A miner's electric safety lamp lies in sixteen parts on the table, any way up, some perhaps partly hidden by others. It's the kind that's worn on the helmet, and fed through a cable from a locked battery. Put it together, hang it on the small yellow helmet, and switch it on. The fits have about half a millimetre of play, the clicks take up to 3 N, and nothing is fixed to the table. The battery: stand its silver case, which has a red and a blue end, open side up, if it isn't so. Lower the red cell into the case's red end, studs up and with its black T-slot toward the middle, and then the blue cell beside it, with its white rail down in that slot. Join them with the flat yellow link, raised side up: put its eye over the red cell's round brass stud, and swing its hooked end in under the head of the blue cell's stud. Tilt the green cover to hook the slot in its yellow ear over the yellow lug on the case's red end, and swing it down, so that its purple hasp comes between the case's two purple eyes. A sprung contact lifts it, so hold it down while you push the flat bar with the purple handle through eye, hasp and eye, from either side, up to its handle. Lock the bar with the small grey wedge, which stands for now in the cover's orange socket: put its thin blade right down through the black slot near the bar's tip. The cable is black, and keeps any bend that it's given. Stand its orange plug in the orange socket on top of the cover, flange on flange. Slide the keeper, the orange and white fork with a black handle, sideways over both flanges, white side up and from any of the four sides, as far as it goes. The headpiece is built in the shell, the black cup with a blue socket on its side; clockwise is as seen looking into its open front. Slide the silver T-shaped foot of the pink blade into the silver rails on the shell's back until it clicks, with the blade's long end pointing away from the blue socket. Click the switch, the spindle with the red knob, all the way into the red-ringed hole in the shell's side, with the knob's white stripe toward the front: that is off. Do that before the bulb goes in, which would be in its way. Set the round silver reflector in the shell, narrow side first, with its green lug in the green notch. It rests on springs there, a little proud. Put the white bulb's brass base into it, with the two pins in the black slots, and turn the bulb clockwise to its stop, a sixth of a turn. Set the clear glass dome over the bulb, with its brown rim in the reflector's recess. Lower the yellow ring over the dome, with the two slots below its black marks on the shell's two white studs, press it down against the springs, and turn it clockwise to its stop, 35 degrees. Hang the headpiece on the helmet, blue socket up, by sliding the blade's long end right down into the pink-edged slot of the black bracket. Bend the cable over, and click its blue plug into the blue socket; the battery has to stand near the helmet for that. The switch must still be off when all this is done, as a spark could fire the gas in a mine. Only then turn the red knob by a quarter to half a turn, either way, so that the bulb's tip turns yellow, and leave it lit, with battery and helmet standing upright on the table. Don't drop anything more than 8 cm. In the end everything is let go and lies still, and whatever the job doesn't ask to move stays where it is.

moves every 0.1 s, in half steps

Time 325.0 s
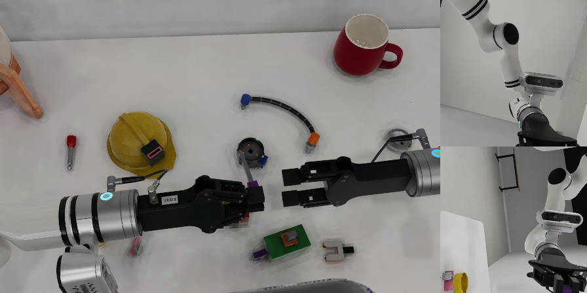C565 R517639301401510489490401507053e595604266 L511635297599500513504597476012e424614238

R497508480529478492500
R499510482529478492500
R501512482529478492500
R501514486529478492500
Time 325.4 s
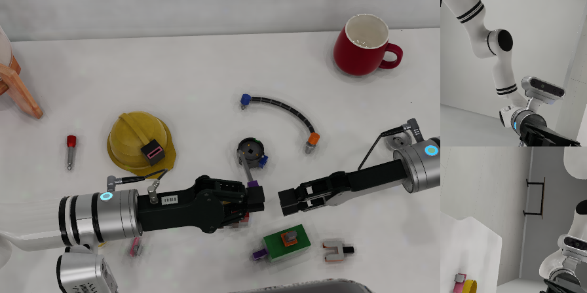C565 R517641297405519476485403483053e593601271 L511635297599500513504597476012e424614238

R503518488529478492500
R503520492529478490500
R506524494529478490500
R506524498531478492500
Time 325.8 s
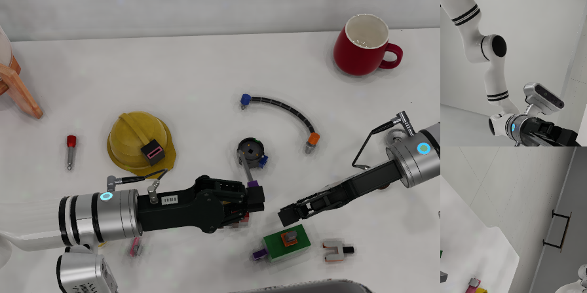C565 R517646294411531467484410460053e592598275 L511635297599500513504597476012e424614238

R508528499529480492500
R508528503529480492500
R508530505529478490500
R507530510531478490500
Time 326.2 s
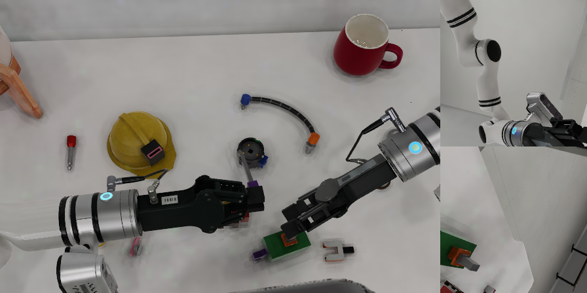C565 R519652294419544461487422439053e590595279 L511635297599500513504597476012e424614238

R509534513531480492500
R509534515531478492500
R509536517529480490500
R508534521529480492500
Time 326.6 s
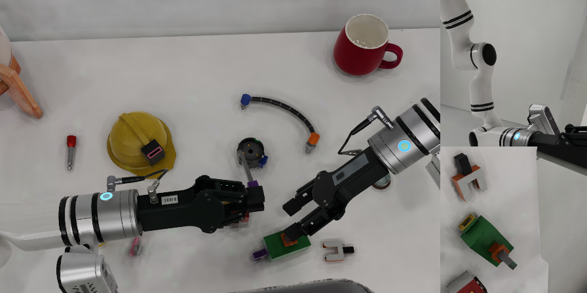C565 R521659297428557461494438422053e588593281 L511635297599500513504597476012e424614238

R509532513529478492500
R505528508529478492500
R504524502531478492500
R508526499531480492500
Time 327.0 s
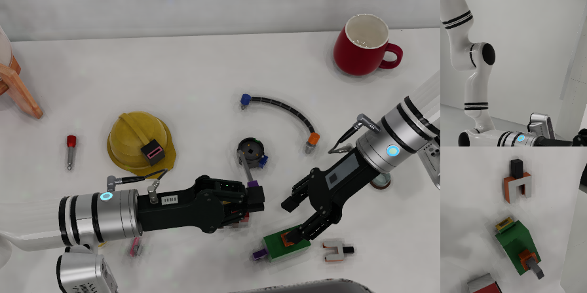C565 R522665298438570464504457410053e589592281 L511635297599500513504597476012e424614238

R508524497531480492500
R508524499529478492500
R506524500529478492500
R506524500531480492500
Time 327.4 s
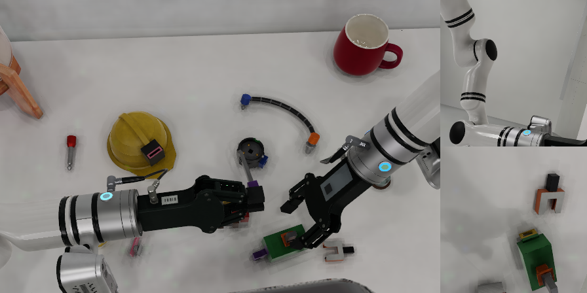C565 R523670298448580471516476404053e593592279 L511635297599500513504597476012e424614238

R506522498528480494500
R506518498524482494500
R504516500520486495500
R504514500518488495500
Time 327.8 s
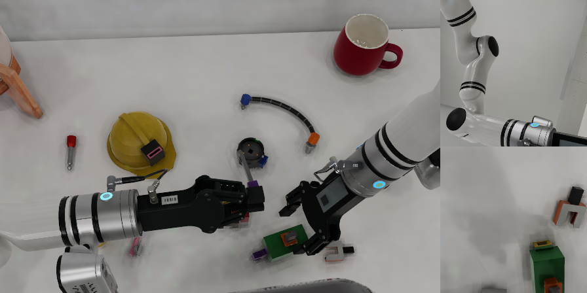C565 R524674298454586479527491404053e596593276 L511635297599500513504597476012e424614238

R506514500518488495500
R504514500518488497500
R502510500514492497500
R502504500506496498500
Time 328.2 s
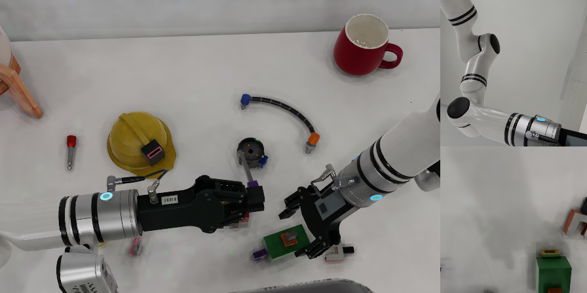C565 R524676297458590485534500406053e597593275 L511635297599500513504597476012e424614238

hold
hold
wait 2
R504506502
R506512502
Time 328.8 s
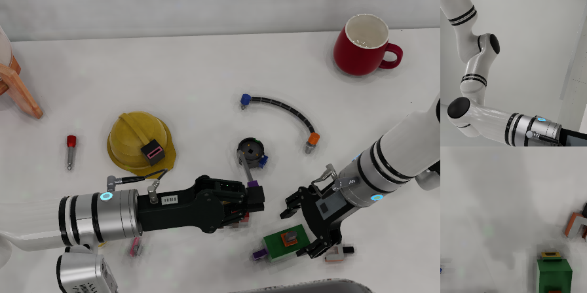C565 R525677298459590485535501406053e597593275 L511635297599500513504597476012e424614238

R504510502
R504510500
R504512502
R504510500
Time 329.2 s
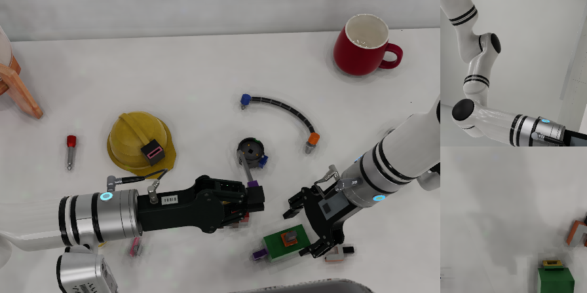C565 R526679298459590485535501406053e597594275 L511635297599500513504597476012e424614238

R504510500
R504512500
R502510500
R502510500
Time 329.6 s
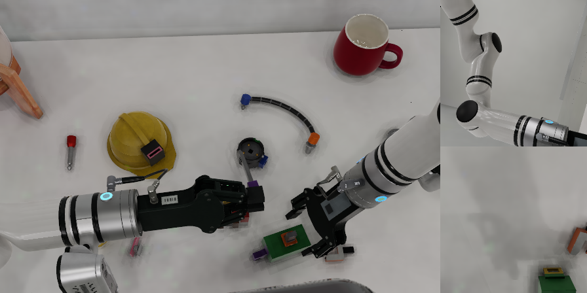C565 R527681299459590485535501406053e597594274 L511635297599500513504597476012e424614238

R504512500
R504510500
R502510500
R500512500
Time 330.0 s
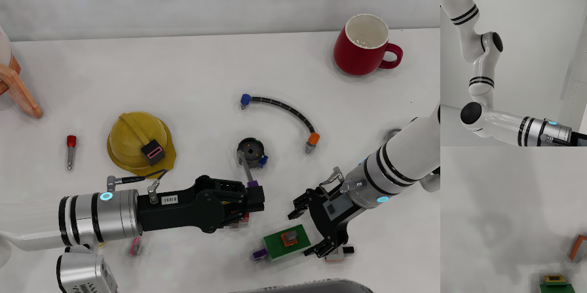C565 R529683299459590485535501406053e597595274 L511635297599500513504597476012e424614238

R500512498
R500512498
R500514498
R500512498
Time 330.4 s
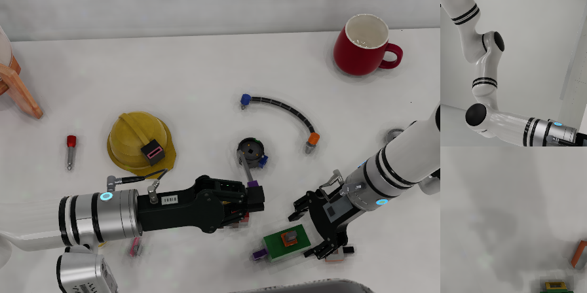C565 R529685299459590485535500406053e596596273 L511635297599500513504597476012e424614238

R496512498
R494514498
R494512496
R494512498
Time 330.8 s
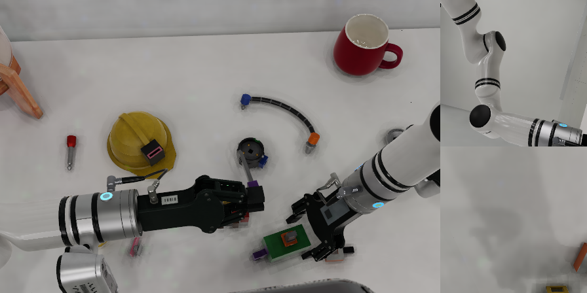C565 R528687299459590485535500406053e595597273 L511635297599500513504597476012e424614238

R494514498
R494512496
R494506498
R496502498
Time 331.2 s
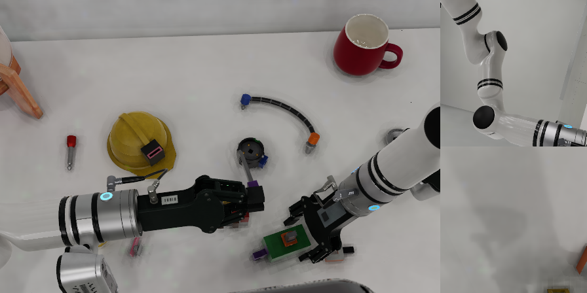C565 R528689299459590485535500406053e595598273 L511635297599500513504597476012e424614238

R498502500500502502471
R498500500500502502471
R498500498500500500481
R498500500500500500489
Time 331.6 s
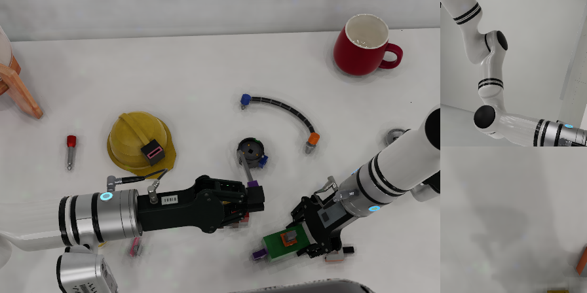C565 R528689299458590485534500406036e595598273 L511635297599500513504597476012e423614239

R498500500500500500489
R498500500500500500489
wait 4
R500472500 L490520505486500507490
R498446500 L479542512473500516490
R485440515499508514490 L471552514471500520490
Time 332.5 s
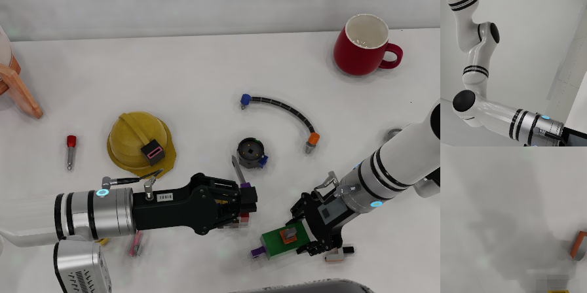C565 R526683299456589485533501406036e596596273 L508640298599508513498593464012e422612240

R474450526496516524490 L469552514471498520490
R472468530492522529490 L467552514469496520490
R468478530492522531490 L465550517471496520490
R464484529492524531490 L463548517471494520490
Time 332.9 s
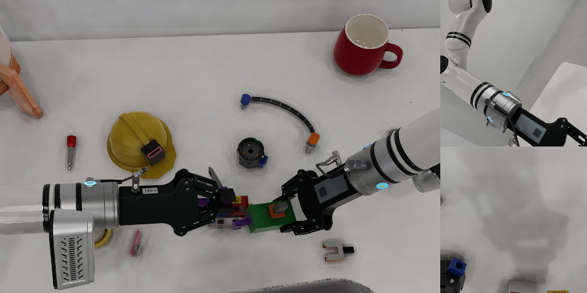C565 R520676305438577489520503402036e597598270 L502650301596524513487581443012e418608244

R460486529490524531490 L463546517469492520490
R460496527492522531490 L459544515471492520490
R460506525492522529490 L457542517473490518490
R471526512493514517490 L457540517471488518490
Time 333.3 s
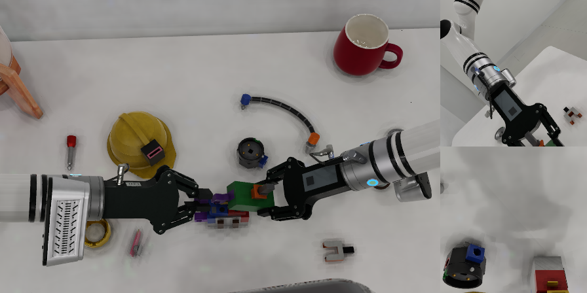C565 R512676311423563496506501400036e593604267 L494659304591539512483564426012e415604247

R478538502496506506490 L457540515471488518490
R488524499 L473522510485492511490
R492506501 L475520508487492509490
R498498504 L472522506483490509490
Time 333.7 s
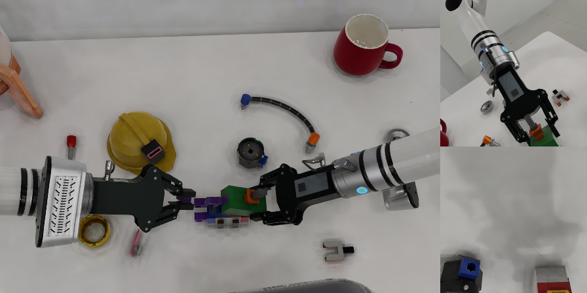C565 R510680310422562496504500400036e590606267 L488664306587548513484551416012e413602249

R498498504 L471522510485490511490
L482512507492496507490
L486510505492498505490
L486512503490496505490
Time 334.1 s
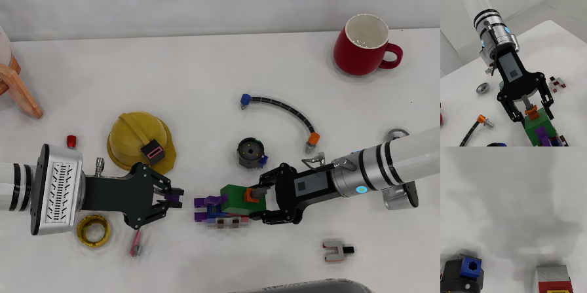C565 R510680311422562497504500400036e589606267 L484666308584552512486544411012e412600250

L486510503492494505490
L486510503492496507490
L488510503492496505490
L488510505494496504490
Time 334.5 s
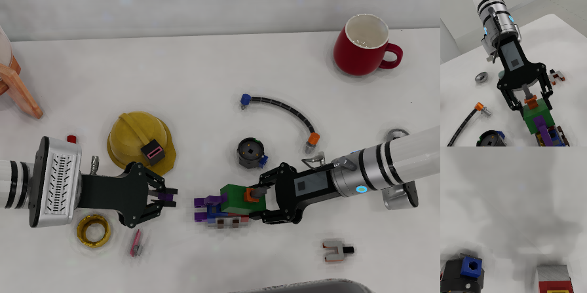C565 R510680311422562497504500400036e589606267 L481668309582556513488539409012e412599251

L488510503492496505490
L492506501
hold
hold
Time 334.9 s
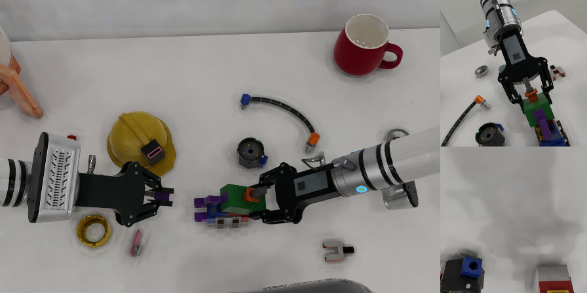C565 R510680311422562497504500400036e589606268 L480669309581557512489536407012e412599251

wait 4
R498500498500500494490
R496500498499500488490
R498500498503498486490
R498502500503498488490
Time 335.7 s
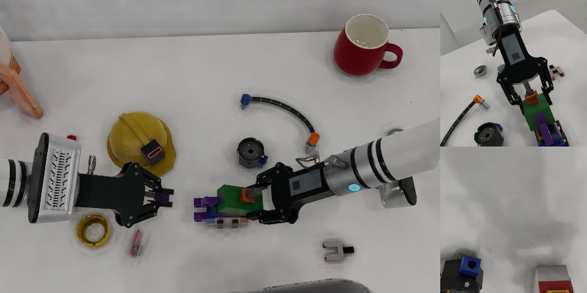C565 R509680311426567497503499400036e591605268 L480669309581557512488536407012e412599252

R500502500502498494490
hold
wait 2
R502502500
R500502500
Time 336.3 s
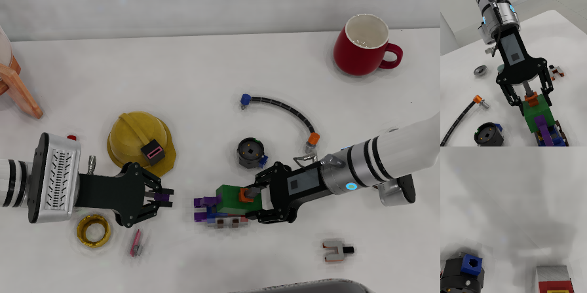C565 R509680311427569497504500400036e591605269 L480669309581557512488536407012e412599252

R498502498
R496500498
R494500498
R494500500
